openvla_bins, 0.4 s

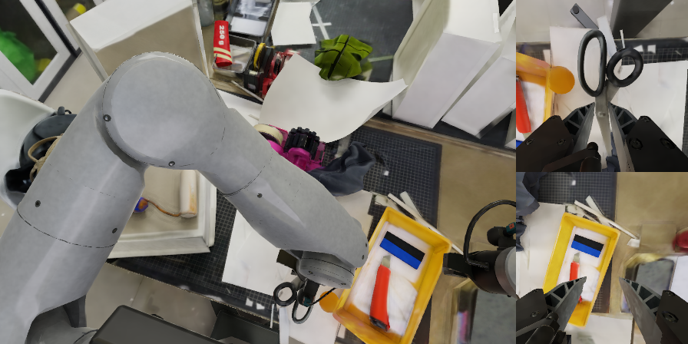R 386 193 600, 4 31 95, 96 24 -12, 49. L 108 221 689, 1 44 90, -94 -29 15, 20. Camera 787, 0 -44 -90

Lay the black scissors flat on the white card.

128 128 128 128 128 128 155 117 82 90 132 124 93 0
